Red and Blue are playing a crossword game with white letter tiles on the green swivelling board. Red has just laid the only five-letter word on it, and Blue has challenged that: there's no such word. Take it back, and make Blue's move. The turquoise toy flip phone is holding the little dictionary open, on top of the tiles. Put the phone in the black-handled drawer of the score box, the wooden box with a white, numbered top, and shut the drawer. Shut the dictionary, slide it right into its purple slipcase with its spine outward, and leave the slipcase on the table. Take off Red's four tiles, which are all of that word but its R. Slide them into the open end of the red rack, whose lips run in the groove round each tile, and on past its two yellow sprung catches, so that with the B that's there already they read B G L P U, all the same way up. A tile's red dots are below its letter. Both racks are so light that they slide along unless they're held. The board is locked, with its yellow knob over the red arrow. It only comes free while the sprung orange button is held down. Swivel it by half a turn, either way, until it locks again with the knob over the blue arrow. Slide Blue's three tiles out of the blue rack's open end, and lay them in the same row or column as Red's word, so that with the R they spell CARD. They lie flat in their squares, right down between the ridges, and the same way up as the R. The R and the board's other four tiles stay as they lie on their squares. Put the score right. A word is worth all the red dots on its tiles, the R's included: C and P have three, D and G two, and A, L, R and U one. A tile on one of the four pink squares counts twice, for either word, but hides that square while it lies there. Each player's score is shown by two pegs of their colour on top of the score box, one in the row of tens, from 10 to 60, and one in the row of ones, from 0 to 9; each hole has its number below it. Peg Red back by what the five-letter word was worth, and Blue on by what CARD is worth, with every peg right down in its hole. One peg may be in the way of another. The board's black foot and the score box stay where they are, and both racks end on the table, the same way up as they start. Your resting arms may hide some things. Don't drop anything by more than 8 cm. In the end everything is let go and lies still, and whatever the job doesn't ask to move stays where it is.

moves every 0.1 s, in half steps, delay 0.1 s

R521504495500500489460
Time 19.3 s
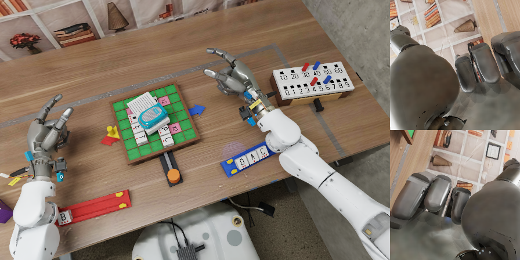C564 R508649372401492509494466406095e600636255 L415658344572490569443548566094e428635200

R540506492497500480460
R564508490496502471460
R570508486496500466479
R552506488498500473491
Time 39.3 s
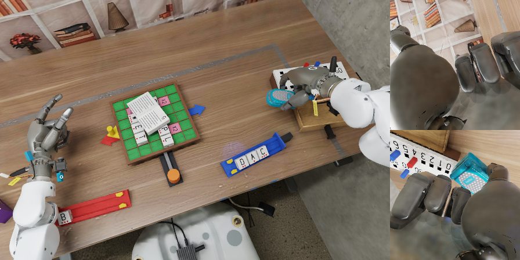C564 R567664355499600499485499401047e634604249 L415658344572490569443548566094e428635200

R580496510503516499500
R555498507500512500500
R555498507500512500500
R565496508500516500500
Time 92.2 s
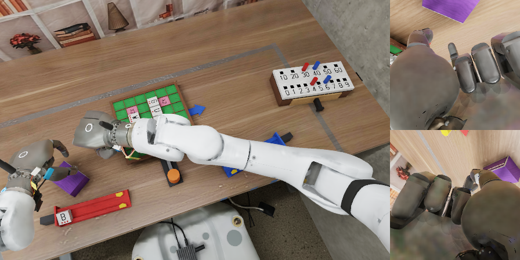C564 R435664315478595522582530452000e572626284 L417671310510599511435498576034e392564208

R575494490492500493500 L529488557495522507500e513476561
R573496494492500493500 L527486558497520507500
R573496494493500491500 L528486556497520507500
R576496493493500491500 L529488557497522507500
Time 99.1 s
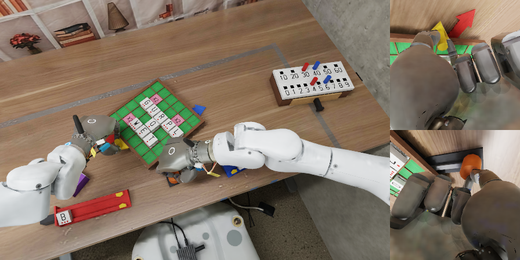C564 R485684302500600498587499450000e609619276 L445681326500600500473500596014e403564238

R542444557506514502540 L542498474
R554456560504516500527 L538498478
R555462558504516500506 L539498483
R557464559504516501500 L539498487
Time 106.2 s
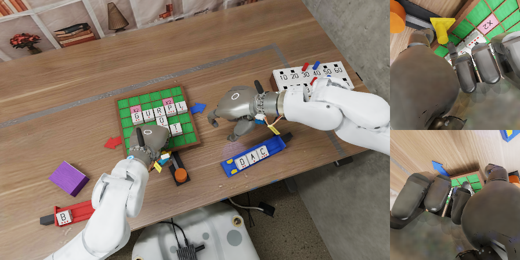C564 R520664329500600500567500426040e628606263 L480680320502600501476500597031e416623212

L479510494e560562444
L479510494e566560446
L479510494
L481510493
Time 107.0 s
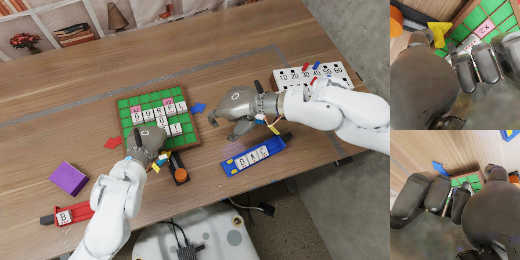C564 R520664329500600500567500426040e628606263 L478681319501600500474500597031e426634204

hold
hold
hold
hold
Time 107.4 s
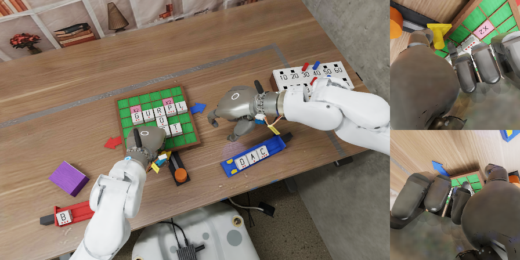C564 R520664329500600500567500426040e628606263 L478681319501600500474500597031e427634203

L499472502
L498444506
L472442495
L446462479
Re495516496 L436484466
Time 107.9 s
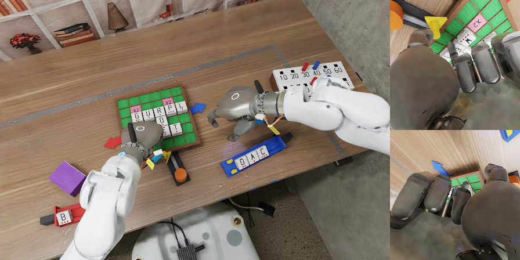C564 R520664329500600500567500426040e627606263 L475673318501600499475501597032e424632202

R488504487500502500505e491524490 L440494462
R475508475499504502505 L438498461
R466512465499504502500 L433504457
R476512473 L455502472
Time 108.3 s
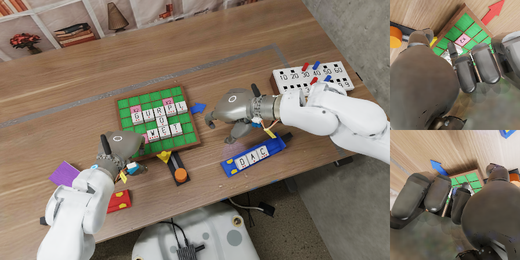C564 R518665328500600500565501424044e626610262 L463672310501600500475501597032e416627193

R473512470498504499500 L454502474499498502500
R467516468498508499500 L448502467
R455516457497506501500 L433504463
R453516456497504501500 L432506461
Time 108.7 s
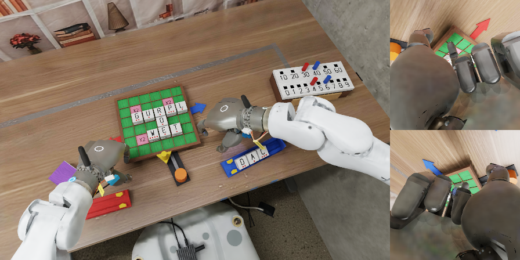C564 R513668323500600500561500421044e624614260 L453673304501600499474501597032e411620184

R452516458499506502500 L432506461
R453516460499506502500 L432506461499498502500
R453518456497506501500 L429506462
R454516458498506499500 L429506462
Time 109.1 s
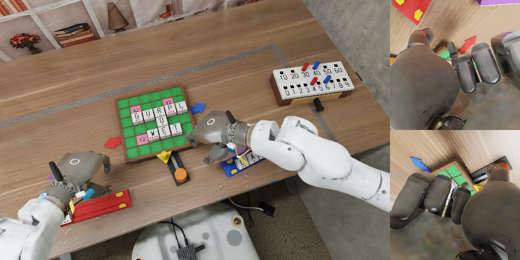C564 R505671316500600500557500418044e619621258 L441674297501600500474501596032e406610174

R453516456497506501500 L429508462
R454518458497504501500 L430508460e502468456
R456522459497504501500 L431508458e512484453
R459520463497506501500 L432506461500496500500
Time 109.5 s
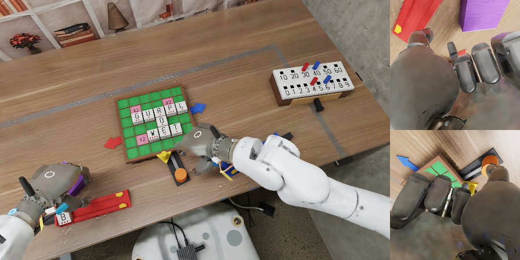C564 R497674310500600500553500415044e613628256 L428675290500600499474501597032e404601167

R472530474 L429506462
R482536485 L432506461
R491538496 L432506461e517504468
R493524495 L438506465e517512472
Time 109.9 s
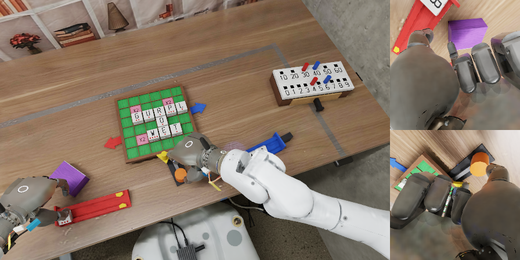C564 R492680306499600499551500414044e608633254 L416676282500600500473501596032e406598160

R498510495 L447508471
L455506478
L464506482
L475504488
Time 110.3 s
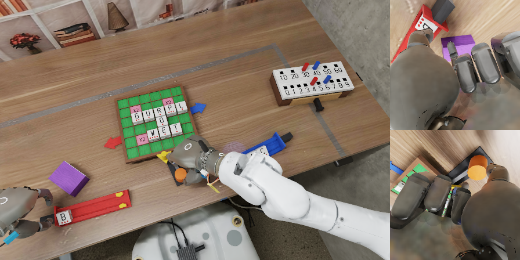C564 R492682306500600499551499414044e608633253 L406677277500600499473501596032e408599156

L486508492
L491512496
L493514497
L493514497
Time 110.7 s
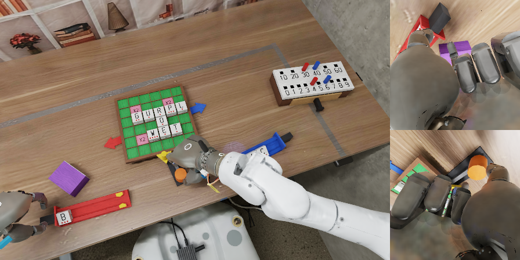C564 R492682306500600499551499414044e608633253 L403679275500600499472501596032e409599156

L492510499
L492512499
L493508502
L497504501
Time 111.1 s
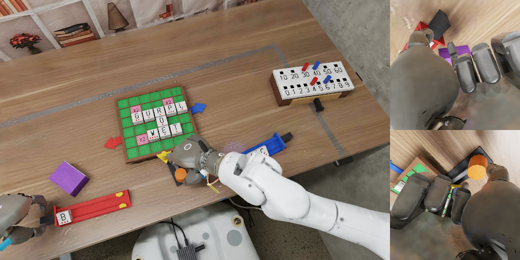C564 R492682306500600499551499414044e608633253 L402682274500600499472501596032e409600156

Le504508500
L500498504
L500496504
L499496504
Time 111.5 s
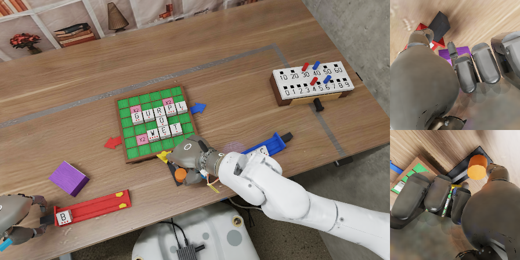C564 R492682306500600499551499414044e607633253 L402682274500600499472501596032e409600156

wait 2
R500504500500508500500
R501508498500516500500
R499512491500522500500
R498514489497524501500
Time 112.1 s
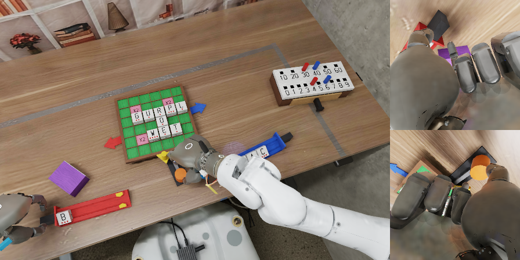C564 R492682307500600501544501410044e605635251 L401682275500600499472501596032e409600156

R495516485497524501500
R498518489498526499500
R496528488496524500500
R495534490496520500500
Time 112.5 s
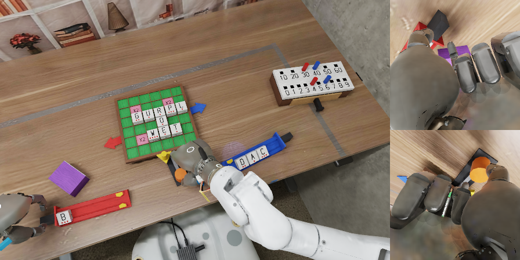C564 R492684306500600501528501404044e599640245 L401682275500600500472501596032e409601156

R498528495498512499500
R498514495498504499481
R501504498500500500481
R502502501500500500492
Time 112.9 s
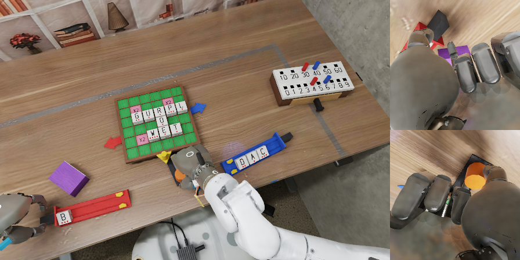C564 R491688305500600500521500402035e595642241 L401682275500600499472501596032e409601156

R500502500500500500495
R500500500500500500495
R500500500500500500495
R496502499500502500505
R490500498500504500500
R486500497500506500500
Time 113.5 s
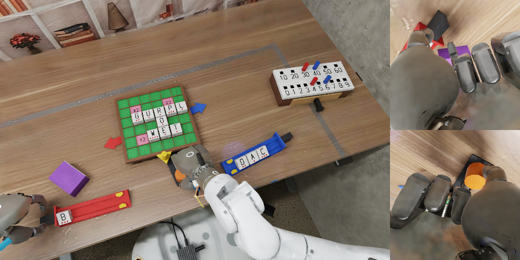C564 R491688305500600500520500402034e595642241 L401682275500600499472501596032e409601156

R484500498
R484502498500504500500
R484500498500504500500
R482498497499506502500
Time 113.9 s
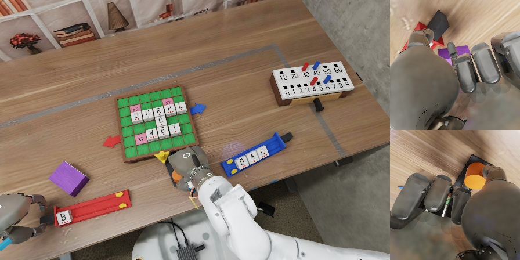C564 R489689305500600500516500401033e590644240 L401682275500600499472501596032e409601156

R482498497
R488500498500502500515
R494500500500500500515
R496500499500500500509
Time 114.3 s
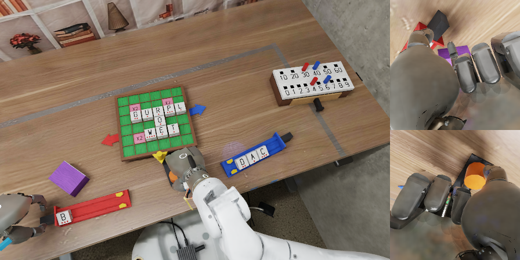C564 R487689304500600500514500401039e588645239 L401682275500600499472501596032e409601156

hold
hold
hold
hold
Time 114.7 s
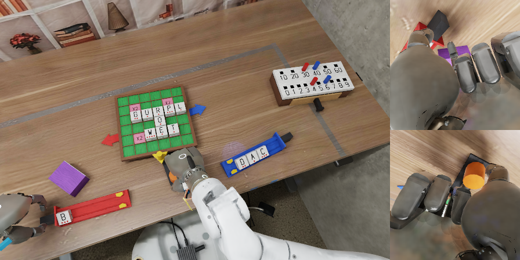C564 R487689304500600500514500401044e587645240 L401682275500600499472501596032e409601156

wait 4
R497470503
R493438506
R487402512501496503500
R486386514501494503500
R475414542503494503500
